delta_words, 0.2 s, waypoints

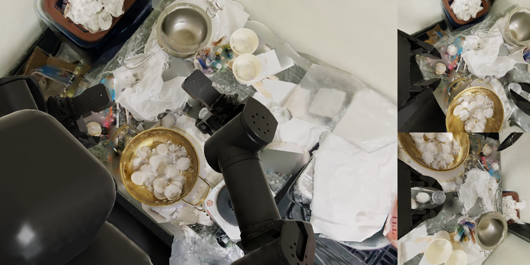R 22 1307 324, -28 93 23, 64 0 77, 37. L -259 1310 296, 23 97 9, 35 0 -94, 58. Camera 1351, 0 98 21, 100 0 0

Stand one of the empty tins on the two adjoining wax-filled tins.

R right 13 up 19 near 7 ccw 2 close 4 L right 0 close 1
